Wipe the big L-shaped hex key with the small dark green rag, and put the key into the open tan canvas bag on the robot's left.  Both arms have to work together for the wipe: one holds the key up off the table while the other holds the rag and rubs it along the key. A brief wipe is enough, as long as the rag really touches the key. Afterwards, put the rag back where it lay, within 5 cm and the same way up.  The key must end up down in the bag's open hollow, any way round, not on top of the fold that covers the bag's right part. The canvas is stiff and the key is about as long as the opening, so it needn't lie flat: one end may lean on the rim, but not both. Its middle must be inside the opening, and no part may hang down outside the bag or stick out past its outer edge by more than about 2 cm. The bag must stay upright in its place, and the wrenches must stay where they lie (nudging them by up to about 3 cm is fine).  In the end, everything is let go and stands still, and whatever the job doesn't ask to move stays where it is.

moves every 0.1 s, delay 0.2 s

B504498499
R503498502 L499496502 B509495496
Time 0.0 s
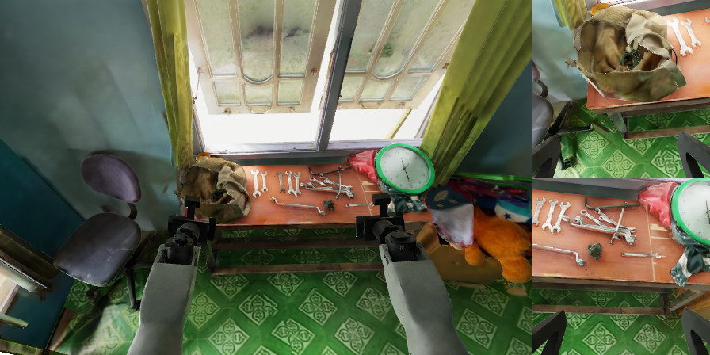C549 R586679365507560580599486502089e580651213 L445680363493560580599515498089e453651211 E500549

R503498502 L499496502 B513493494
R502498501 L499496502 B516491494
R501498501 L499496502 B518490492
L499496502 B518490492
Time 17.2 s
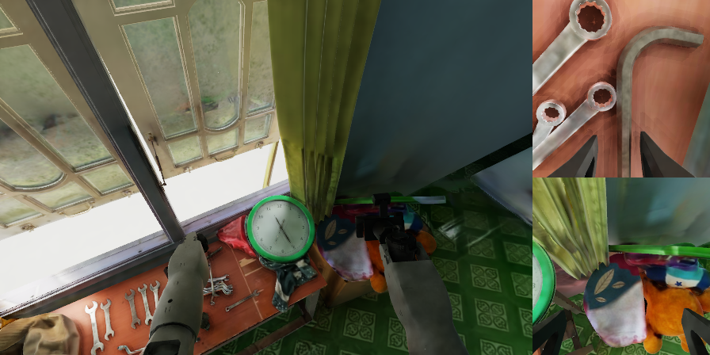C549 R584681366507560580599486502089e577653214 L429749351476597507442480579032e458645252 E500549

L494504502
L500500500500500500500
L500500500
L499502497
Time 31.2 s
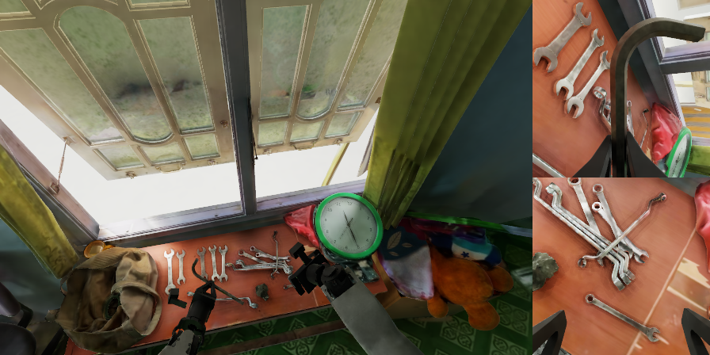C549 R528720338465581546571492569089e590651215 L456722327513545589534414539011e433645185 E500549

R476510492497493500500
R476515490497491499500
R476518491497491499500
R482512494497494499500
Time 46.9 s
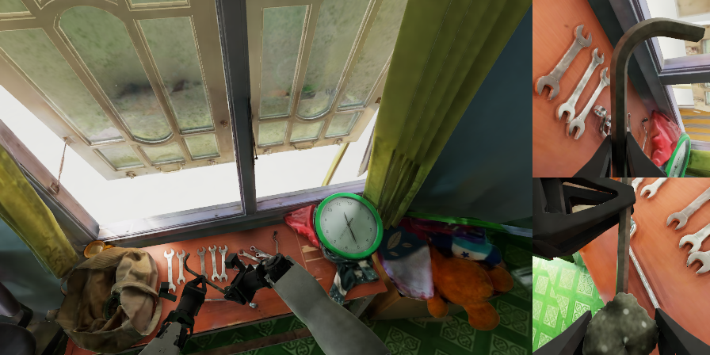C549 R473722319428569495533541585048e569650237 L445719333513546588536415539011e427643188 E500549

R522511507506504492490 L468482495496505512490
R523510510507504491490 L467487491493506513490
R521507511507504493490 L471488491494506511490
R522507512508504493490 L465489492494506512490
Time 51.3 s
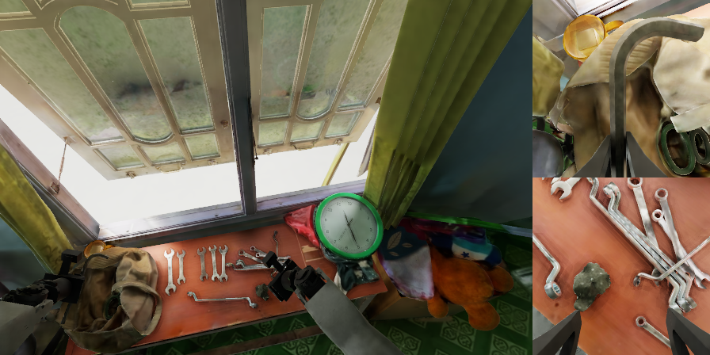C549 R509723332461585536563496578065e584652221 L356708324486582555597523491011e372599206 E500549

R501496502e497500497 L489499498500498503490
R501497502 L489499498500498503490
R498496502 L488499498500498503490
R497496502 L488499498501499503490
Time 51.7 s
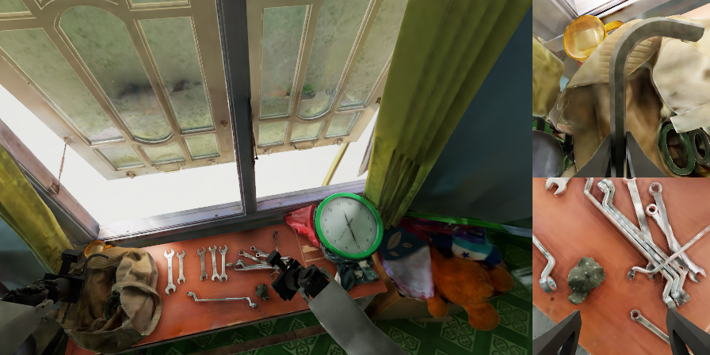C549 R512723332461585536563497577065e584652220 L356707324486582555597523490011e372599206 E500549

R498496502 L489499498500499503490
R499497502 L488499498500498503490
R499497502 L488500497500498503490
R499497502 L488500498500498503490
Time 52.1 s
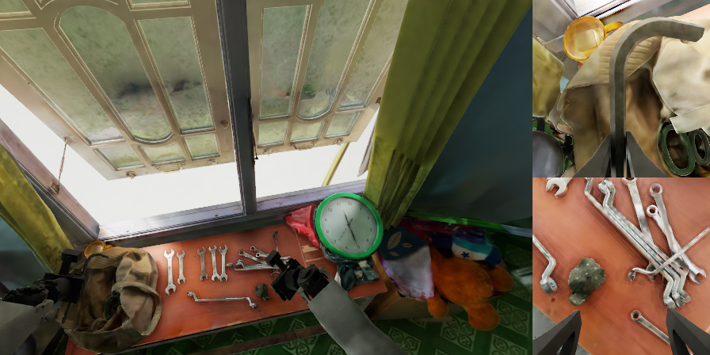C549 R511723332461585536563497577065e584652220 L356707324486582555597523490011e372599206 E500549

R500497502 L488499498500498503490
R499497502 L489500498500498503490
R499497501 L489499498500498503490
R500498501 L489499498500498503490
R500498501 L489500498500498503490
R500498501 L488500498500498503490
R500498501 L489499498500498503490
R500498502 L489499498500498503490
R500498501 L488499498500498503490
L488499498501498503490
L489499499501499503490
R500499502 L489499498500499503490
R500499501 L488499498500498503490
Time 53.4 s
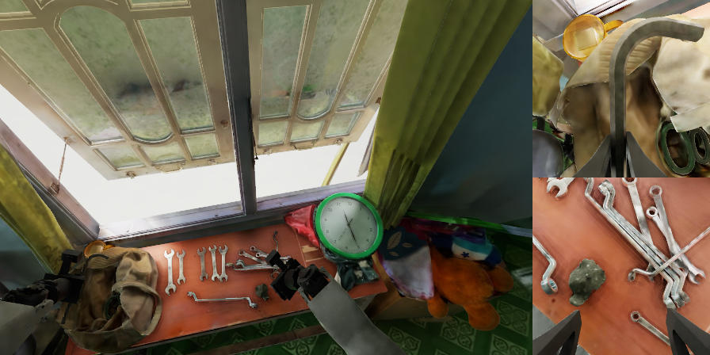C549 R511723332461585536563497577065e584652220 L356707324486582555597523490011e372599207 E500549

L488500498500498503490
L488500498500498503490
L489500498500498503490
L484513503500498503490
L479526508500497504490
L478529512501496504490
L487527511502497503490
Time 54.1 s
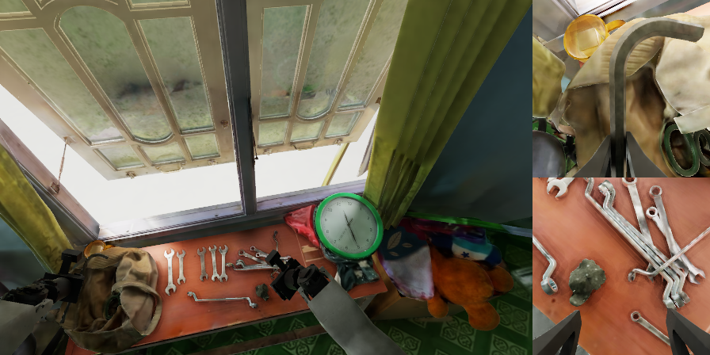C549 R511723332461585536563497577065e584652220 L352711326484582555596525491011e374602208 E500549

L489522509502498502490
L486517507501498503490
L485513505501498503490
L486506503501498503490
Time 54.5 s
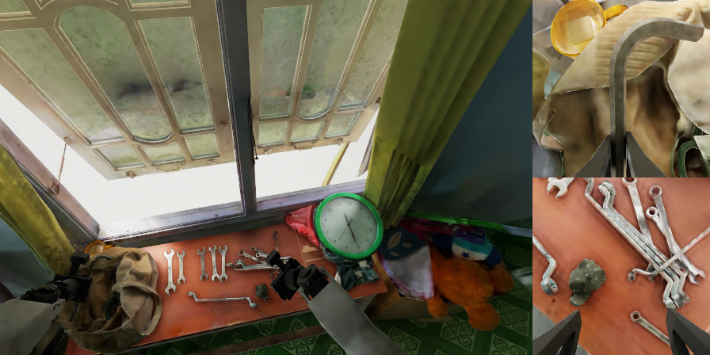C549 R511723332461585536563497577065e584652220 L352722329484582555597524491011e380611214 E500549

L489506501501498503490
L490507499500498503490
L489508499500498503490
L491508499
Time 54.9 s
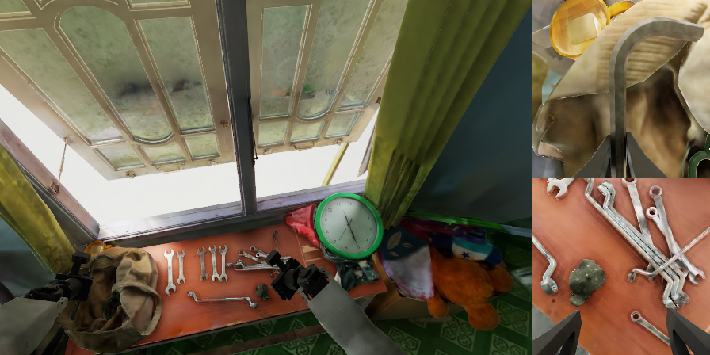C549 R511723332460584536563497577065e584652220 L350724330483582555596526492011e382614216 E500549

L491508499
L490508499
L490506498
L490502499
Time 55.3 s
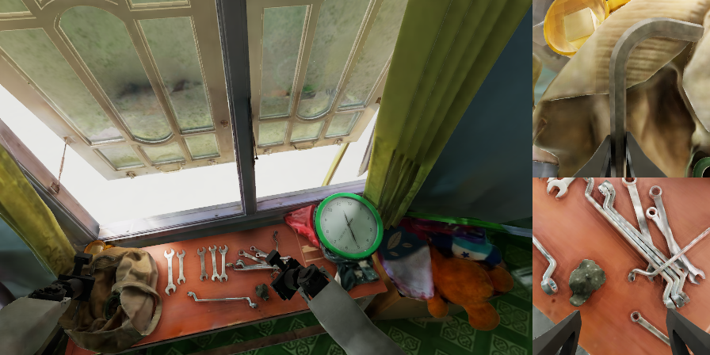C549 R511723332460584536563497577065e584652220 L350728331483582555596526492011e384616218 E500549

L491500498
L490499498
L490500497
L489500497
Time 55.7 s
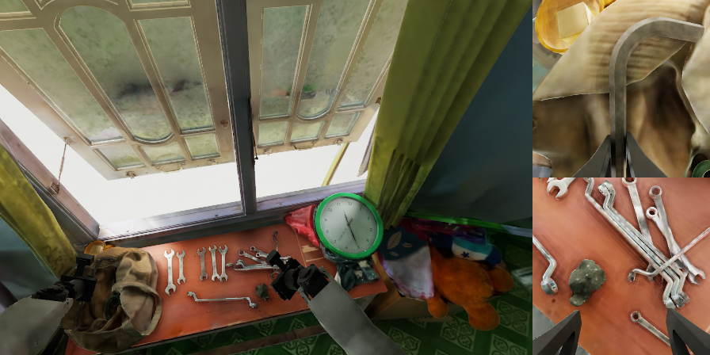C549 R511723332460584536563497577065e584652220 L351729331483582555596525492011e385617219 E500549

L489499497
L490499497
L490500497
L489500497
L489500497
L490499497
L490500497
L492500497
L492500498
L493499498
L493499498
L493500498
L492500497
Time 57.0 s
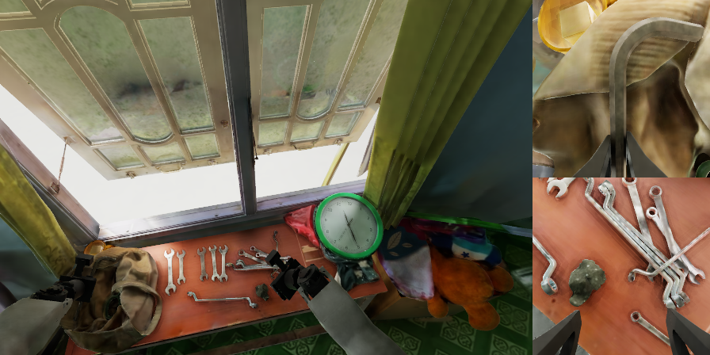C549 R511723332460584536563497577065e584652220 L350729331482582555596526493011e385617219 E500549

L493500498
L493500498
L493500498
L493499498
L493499498
L495500498
L495500498
L495500498500500501520
L495500498500500501520
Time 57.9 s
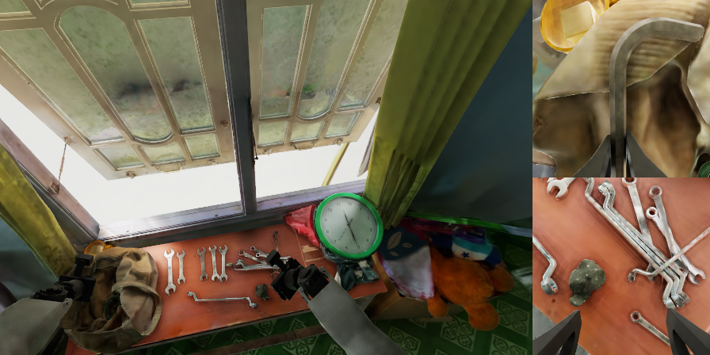C549 R511723332460584536563497577065e584652220 L350729331482581555596526493011e385617219 E500549

L496500498500500501517
L495500498
L495500497
L495500497
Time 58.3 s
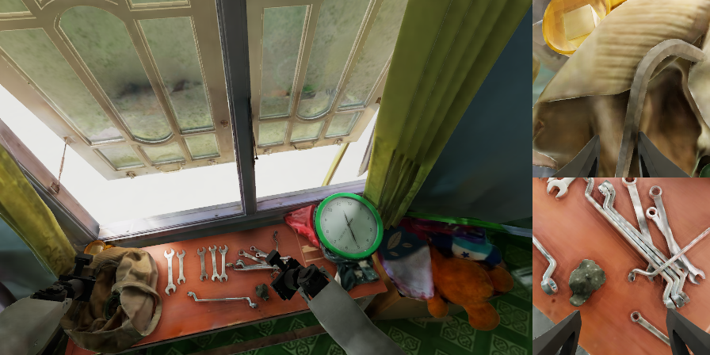C549 R511723332460584536563497577065e584652220 L350728331482581556596526493029e384616218 E500549

L496501496
L498490490
L499479484
L498471476498499501500
L495471470496499501500
L497472465494499500531
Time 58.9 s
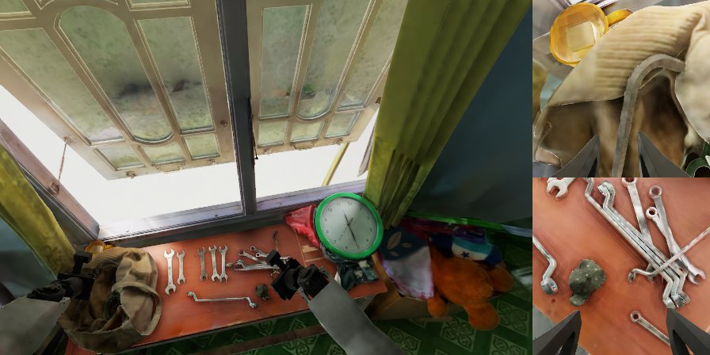C549 R511723332460584536563497577065e584652220 L351720330482580557596526493029e380611214 E500549

L499481474495500500531
L499481474494500499519
L498486479495499499500
L501482475494500499500
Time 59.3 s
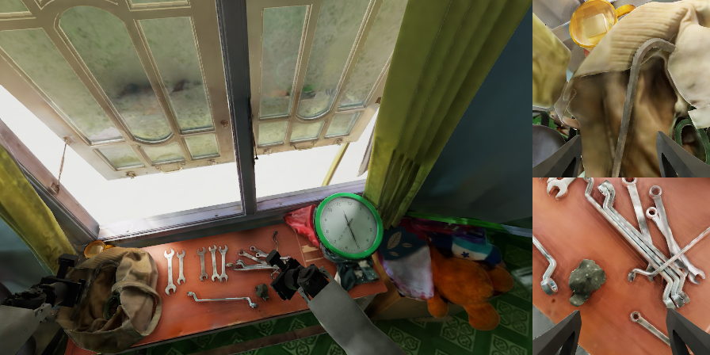C549 R511723332460584536563497577065e584652220 L352711322483583553597524493058e372600207 E500549

L496485478495499500500
L499482476495499499500
L498485478495499500500
L499493483495500500500
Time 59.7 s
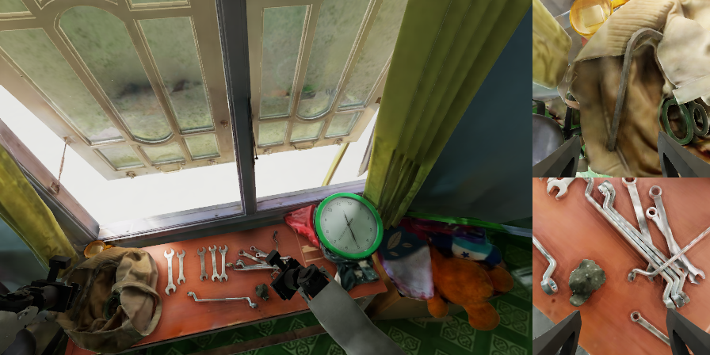C549 R511723332460584536563497577065e584652220 L353702315486586549598520493059e367588204 E500549

L496500489497500502500
L496503495
L497503495
L497503496
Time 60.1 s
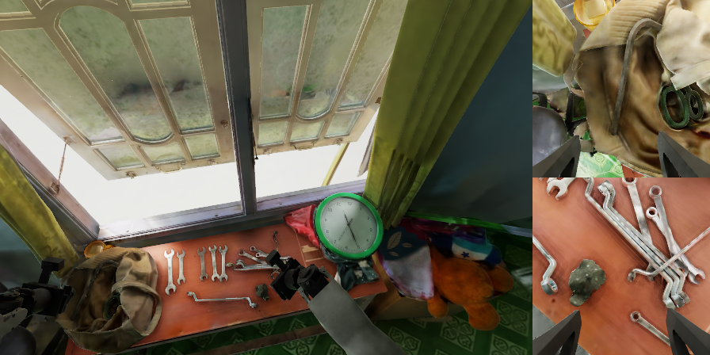C549 R511723332460584536563497577065e584652220 L353700312486587546598520491059e364582203 E500549

L497502496
L497502496
L497502496
L497502496
L497502496
L498502497
L498501499
